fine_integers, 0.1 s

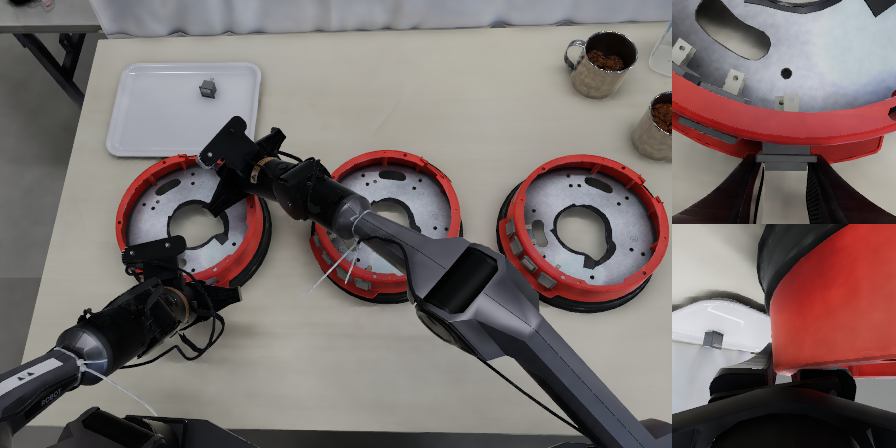R 421 257 67, 45 68 -58, -83 55 0, 13. L 204 276 58, 35 10 -93, 24 -97 -2, 24. Camera 0 1 853, 38 8 -92, 6 -100 -7
42106,25673,6673,-10588,19803,5498,1264,20440,27588,5780,-30059,-3558,-5574,2359

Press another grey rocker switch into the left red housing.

41143,25596,4893,-10995,20091,5375,0,20477,27676,5761,-29941,-3221,-6243,1697
